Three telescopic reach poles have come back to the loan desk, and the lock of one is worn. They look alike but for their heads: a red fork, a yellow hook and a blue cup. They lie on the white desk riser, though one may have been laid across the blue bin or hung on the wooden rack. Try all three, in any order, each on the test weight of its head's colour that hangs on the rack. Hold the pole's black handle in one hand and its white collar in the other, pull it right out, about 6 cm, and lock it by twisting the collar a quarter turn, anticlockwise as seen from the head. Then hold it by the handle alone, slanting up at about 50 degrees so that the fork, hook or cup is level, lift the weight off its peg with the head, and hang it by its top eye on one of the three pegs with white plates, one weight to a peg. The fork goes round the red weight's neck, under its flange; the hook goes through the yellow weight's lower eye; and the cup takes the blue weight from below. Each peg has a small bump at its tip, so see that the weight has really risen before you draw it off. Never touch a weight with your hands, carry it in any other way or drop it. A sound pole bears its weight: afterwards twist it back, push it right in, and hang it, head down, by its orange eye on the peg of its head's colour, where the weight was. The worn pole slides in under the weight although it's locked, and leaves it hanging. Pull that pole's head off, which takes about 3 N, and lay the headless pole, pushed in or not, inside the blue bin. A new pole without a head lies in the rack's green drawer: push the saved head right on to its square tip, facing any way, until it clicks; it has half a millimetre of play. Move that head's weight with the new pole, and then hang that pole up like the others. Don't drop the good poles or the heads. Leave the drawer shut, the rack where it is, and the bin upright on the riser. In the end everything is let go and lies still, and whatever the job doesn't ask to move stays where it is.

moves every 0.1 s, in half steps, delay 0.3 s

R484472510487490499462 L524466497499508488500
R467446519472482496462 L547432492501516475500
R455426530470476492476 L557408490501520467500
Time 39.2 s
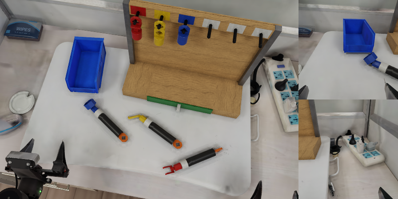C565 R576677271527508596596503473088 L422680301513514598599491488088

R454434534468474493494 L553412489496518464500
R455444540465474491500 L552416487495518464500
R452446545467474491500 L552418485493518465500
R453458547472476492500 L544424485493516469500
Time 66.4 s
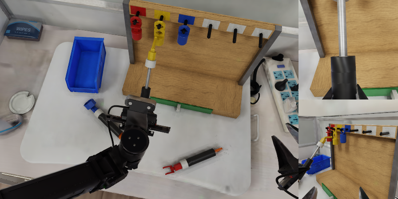C565 R564638297439484578578503562046 L490668329521524595597501478024

L504500499
L504500499
L504498499
hold
hold
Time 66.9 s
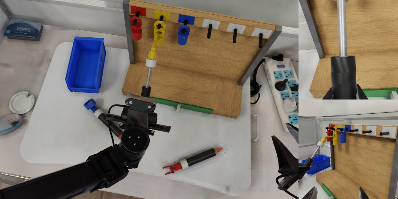C565 R564638297439484578578503562046 L490668330522525595597501477024

hold
hold
hold
L500496502
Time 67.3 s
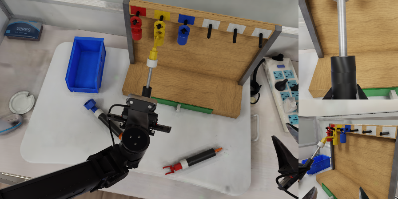C565 R564638297439484578578503562046 L491668329522525594597501477024

L503494503
L500496502
L500500502
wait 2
L503500503
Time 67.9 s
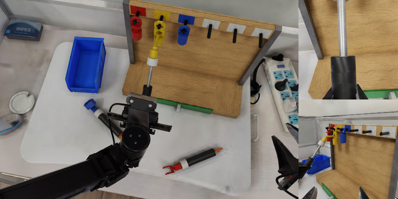C565 R564638297439484578578503562046 L491667330522525594597501477024

L504502507
L504502511
L505502513
L506502517
L506504519
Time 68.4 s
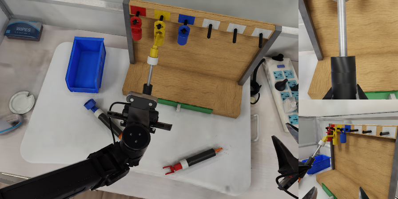C565 R564638297439484578578503562046 L491667331522525594597501477024

L506502517
L506500517
L504494511
L502490508502500500490
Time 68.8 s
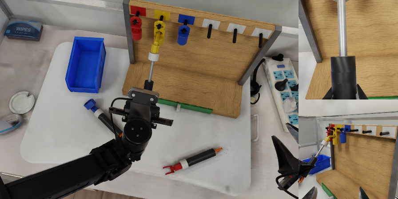C565 R564638297439484578578503562046 L492667334522525594597501477024

L501480506
L500474508
L502474508
L500474508
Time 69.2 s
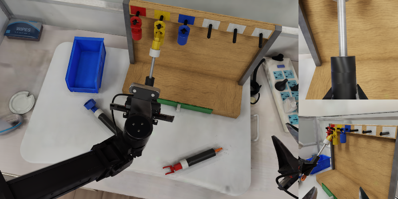C565 R564638297439484578578503562046 L493666336522525594597500477024

L501484506
L503494503500500500490
L502496502
L500496502
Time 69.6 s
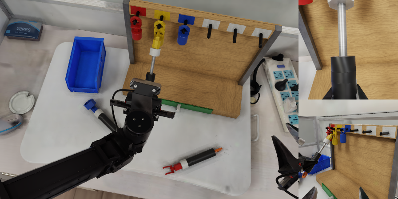C565 R564638297439484578578503562046 L493663338522525594597501477024

L500496502
L500496502
L500496502
L500496502
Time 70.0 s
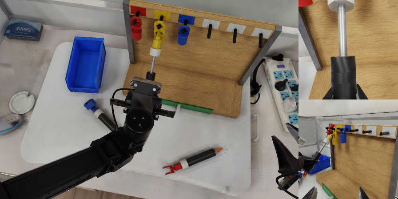C565 R564638297439484578578503562046 L493663338522526594597501477024

L502496502
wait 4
L501498506
L504498511500500502490
L504498509
L503502505
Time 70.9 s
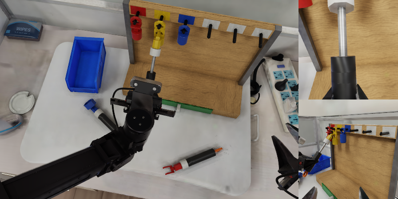C565 R564638297439484578578503562046 L493662338522525594597501477024

L500510498
L499518494
L494514483500500500490
L492504471
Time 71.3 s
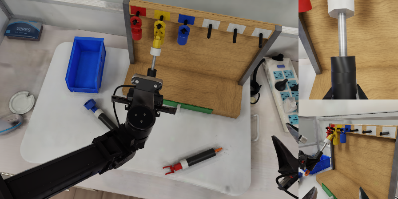C565 R564638297439484578578503562046 L494662340522525594597501477024

R496500501 L488498464
R491498504 L486496462
R471494510510496492505 L486498462
R452490514524490481505 L488494462
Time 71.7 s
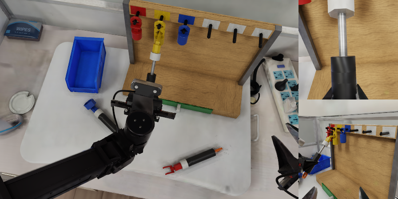C565 R564638297439484578578503562046 L493664337522525594597501477024

R441486519531488475500 L484484463492510490490
R435482520536490476500 L478482464481518479490
R433482520538492476500 L477478468476524472490
R433482520538492478500 L481480467474524473490
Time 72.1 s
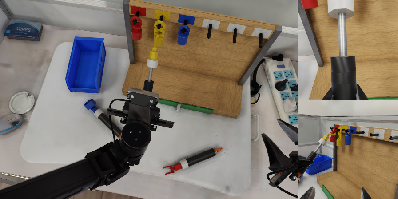C565 R558638299435482574576495565050 L491660330524523594597499476024

R435482520538492478500 L480484465470524476490
R435482520539492480500 L482482465468524476490
R433482522541494481500 L480480465468524476490
R433482520541494481500 L482476465468524474490
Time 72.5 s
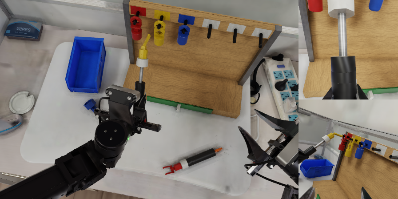C565 R545636303427477565568471567050 L487653324540528587591478465024

R433482520541494483500 L482476465466524476490
R435482520541494483500 L482474463464524477490
R435484520542494485500 L482474463463524479490
R433484520542494485500 L482476461463524479490
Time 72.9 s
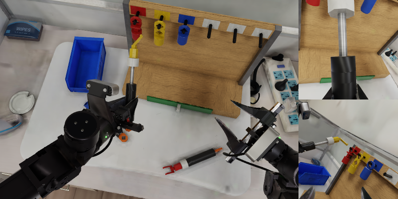C565 R532634308420472554560448561050 L482646319556534575580456460024

R433484520542496487500 L483476461461524480490
R432482518543496489500 L483476459459524482490
R434484518543496491500 L481474459459524482490
R435484520541496491500 L481476459458524484490
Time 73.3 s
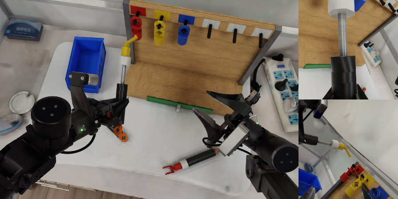C565 R520632312416469544552431551050 L479639315569538562569439461024

R435484520542496493500 L483476459456524487490
R432484518542496493500 L483476457456524487490
R459490509528498496500 L491490467469516490490
R465490507526498497500 L491492469470516492490
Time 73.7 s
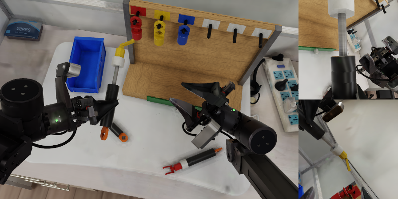C565 R505630317411465530544416531050 L474630309581540542554421470024

R461488510526498499500 L488486472470516494490
R457492509526496497500 L488486470472516494490
R472494502518498496500 L497496474480512494490
R480494502516498497500 L497496476481512496490
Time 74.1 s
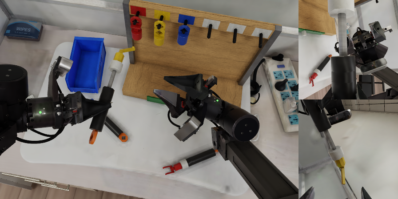C565 R496628320410462522542410515050 L471625305587541527547414481024

R478494503516498499500 L496492480481512496490
R476496501516496499500 L495494478478514494490
R479496498516496499500 L495496478481512496490
R484494499514498499500 L497496478483510495490
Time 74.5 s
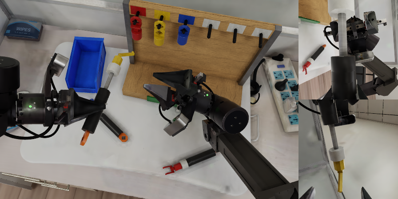C565 R491628322410461517541409505050 L469622303589541518544411488024

R484496499514498497500 L498494480485510495490
R484496499510498498500 L498494482487508495490
R484496499 L498494482491506496490
R487498499 L499496484493506495490
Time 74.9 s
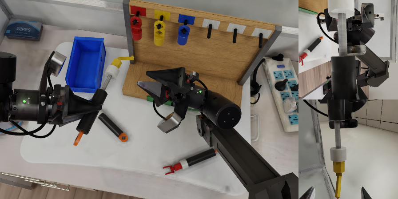C565 R488627323409460513541409499050 L468621301590541512542410493024

R494498499 L501498487495506495490
L503500487493506495490
R498498498 L504500489493504497490
R500496498 L504500489493504497490
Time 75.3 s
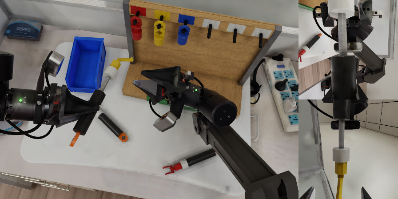C565 R485627323409460511540409496050 L467620300591541510542409495024

R500496498 L504502489495504497490
L502500491495504497490
L501500496
hold
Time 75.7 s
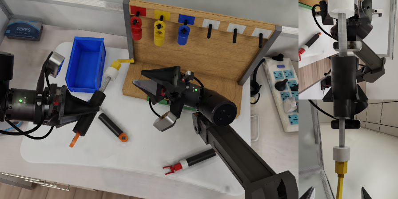C565 R485627324409460511540408495050 L467620300591541509541409495024

hold
hold
hold
R478484501498502502500
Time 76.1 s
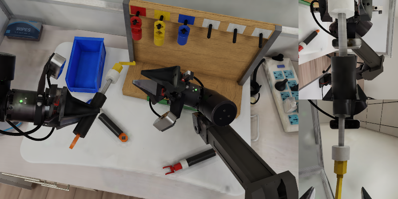C565 R485627323409460511540408496050 L467620299591540507540409497024

R458470503497504503500
R455472508497504503500
R468480511497504503500
R480488512
R484496512
R488500509
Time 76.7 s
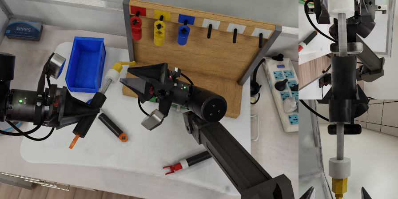C565 R478623323409460511540408497050 L467620299591540507540408496024

R490498508
R490496508
R488496509
R488498509
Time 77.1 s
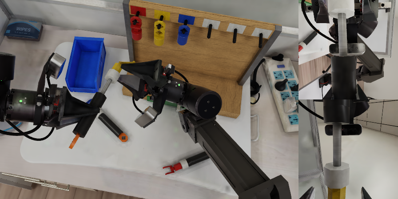C565 R475622324409460512540408497050 L467620299591540507540409496024

R493498508
R495500505
R497500505500504500460
R499500504500502502460
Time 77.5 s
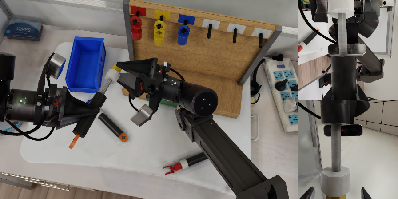C565 R473621325409460512540408497050 L467620299591540507540409496024

R501500504498502502464
R501498504498502502482
R501500504498502502483
R501500504498502502483
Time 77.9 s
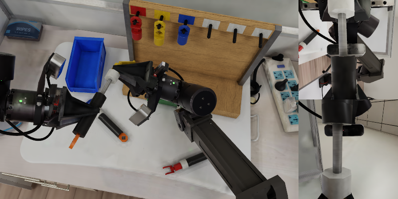C565 R472621325409460512540408497019 L467620299591540507540409497024

hold
hold
hold
hold
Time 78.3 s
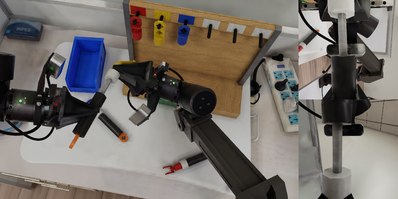C565 R472621325409460512540409496019 L467620299591540507540408496024

R509506525493498485490
R515508544488498472490
R514510536490496473490 L501500496
R510508518493504487490 L501502496
R506502509493514497490
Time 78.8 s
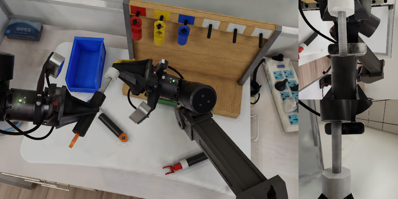C565 R472621327408464513536407499019 L467620300591540508540409496024

R508500510492502502490
R511498514493488506490 L502496498
R511498512504484501490 L502498498
R511502512515488495490 L501498496
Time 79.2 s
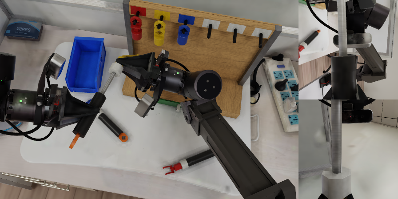C565 R474623330405472515528404504019 L467620299591541507541409497024

R511500512513506493490 L501498496
R505498505511518494490
R500492500498518498490 L499502504
R502484498489512504490 L497502507
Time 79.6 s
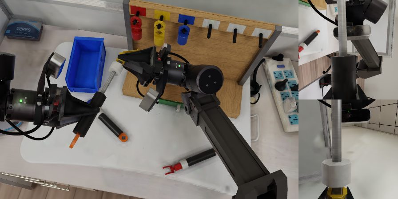C565 R475623333404472508529404502019 L467620299592540506540408497024

R504492501489496506490 L497502507
R506500501493480506490 L497502507
R506502499508478498490 L497502507
R503506495518480490490 L499502504
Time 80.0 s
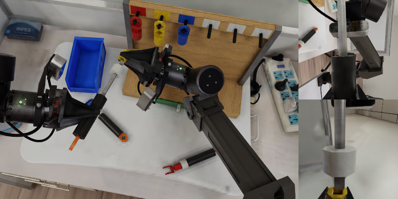C565 R476623335406472519529404503019 L468620298592539505539408497024

R503496493518498490490
R501496494514514491490
R500496500505510495490
R503490503502502500490
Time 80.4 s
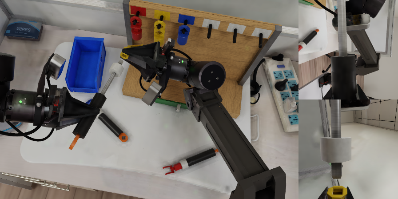C565 R477623337405471510529404503019 L467620299592540507540408496024

R506496507497496503490
R506504511495494503490
R504504507496496501490
hold
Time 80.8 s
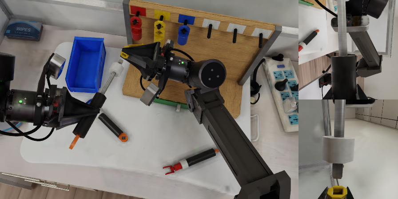C565 R477623337405473514527404499019 L467620299591540507540408496024

R501494494
R501496494
R501496494
R501496494
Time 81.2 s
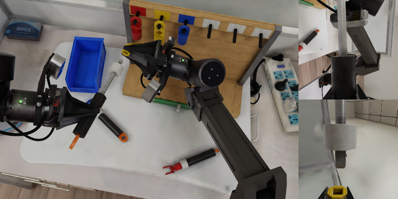C565 R477624339405472515529404503019 L467620299591540507540408496024

R501496494
R501496496
R502496498
R502496498
hold
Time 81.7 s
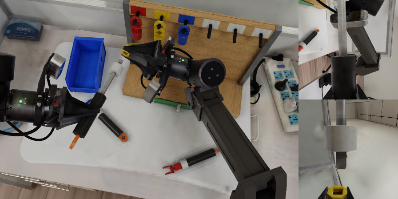C565 R477624339405472514528404503019 L467620299591540507540408496024

hold
hold
hold
R480496502
R458490505498502500490
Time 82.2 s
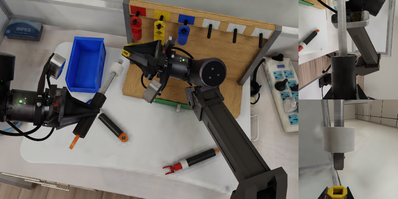C565 R477624339405472513528404502019 L467620299591540507540408496024

R454490477
R463500453498504500490
R483494459
R486480452507504503490
R480490445
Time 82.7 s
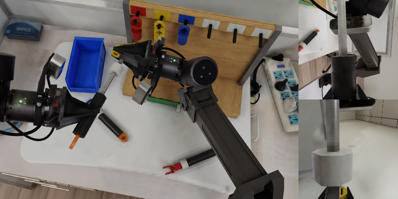C565 R471622335405473513528404504019 L467620299591540507540408496024

R478494456
R475492450506498501490
R476494444
R478494454
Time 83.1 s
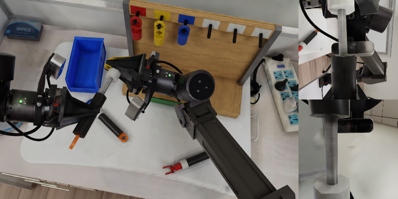C565 R468620326405473515528404503019 L467620299591540507540408496024

R483494467
R490500482
R493502485
R491500486
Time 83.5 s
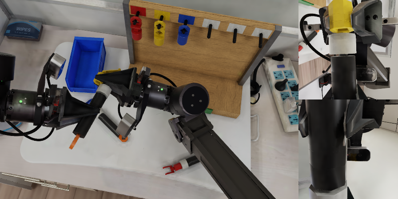C565 R464618317405472513528404502019 L467620299591540507540408496024

R497504505
R502508520502494500490
R505512523
R508516527
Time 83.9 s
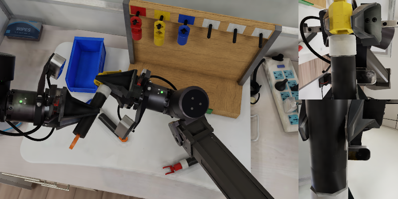C565 R464618317405472516529404502019 L467620299591540507540408496024

R507512525
R505508522
R502510520
R502512518
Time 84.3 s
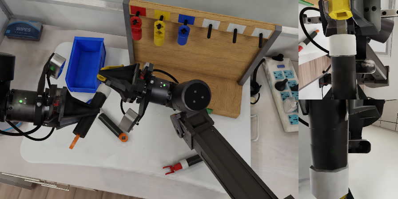C565 R466618321405472513529404502019 L467620299591540507540408496024

R502512518
R504510518
R503510516
R500510510
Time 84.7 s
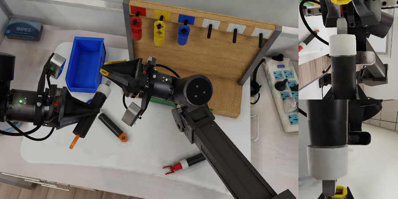C565 R467619324405472513529404502019 L467620299591540507540408496024

R497510507
R497508505
R497510505
R497510505
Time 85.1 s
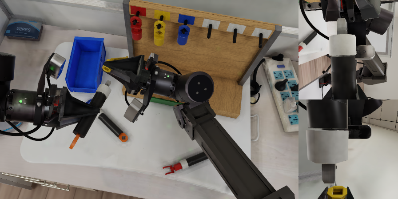C565 R468619326405472513529404502019 L467620299591540507540408496024

R497510505
R498508502
hold
hold
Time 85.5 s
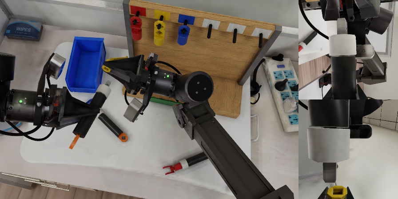C565 R468620326405472513529404502019 L467620299591540507540408496024

hold
hold
R515494495 L491518524504496509490
R530486489 L481536547508494519490
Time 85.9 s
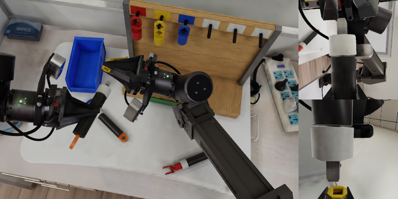C565 R468620326405472513529404502019 L467620299591540507540408496024

R536478486 L479544554511492524490
R537470484 L478544552511492524490
R538476486 L477540554514494526490
R532480485 L479540554511494524490
R534478487 L477542554512494526490
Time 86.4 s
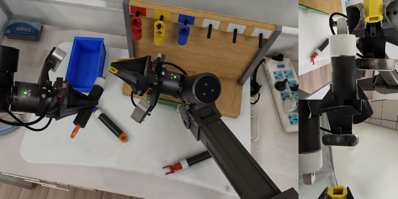C565 R472619325405472514528404503019 L464626307586549512550414495024

R536478486 L475542556512494526490
R534480487 L477540554511494524490
R534480487 L477540556512494526490
R536480486 L476538560514494528490
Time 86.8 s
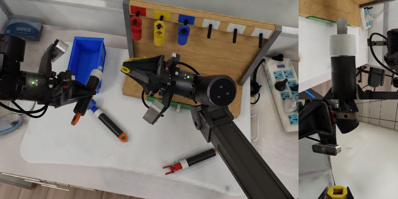C565 R478616324405472513528404503019 L461634316578560517562422493024

R534480487 L477536556514494526490
R534480487 L477538556512494526490
R534480487 L476540560512496526490
R534482489 L477538558512496526490
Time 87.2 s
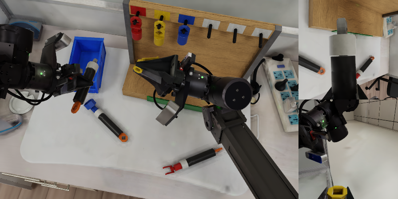C565 R486613322405472513529404502019 L456643327564573524576435491024

R534482487 L477538558512496526490
R534482487 L476536560512494528490
R532480487 L476534558512494526490
R534480487 L476536558510496527490
